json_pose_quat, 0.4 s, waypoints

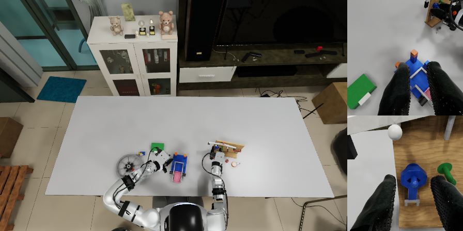R 397 -245 77, 96 -21 -19, -22 -97 -5, 36. L 299 52 223, 52 -67 -53, -79 -61 0, 18. Camera 28 42 1169, 49 -1 -87, -1 -100 0
{"right": {"position": [0.397, -0.245, 0.077], "rotation": [0.052, 0.764, -0.100, 0.635], "gripper": 0.036}, "left": {"position": [0.299, 0.052, 0.223], "rotation": [0.212, 0.785, -0.385, 0.438], "gripper": 0.018}}

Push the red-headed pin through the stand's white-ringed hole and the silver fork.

{"right": {"position": [0.343, -0.247, 0.077], "rotation": [0.055, 0.764, -0.098, 0.635], "gripper": 0.032}, "left": {"position": [0.299, 0.052, 0.224], "rotation": [0.210, 0.785, -0.386, 0.437]}}
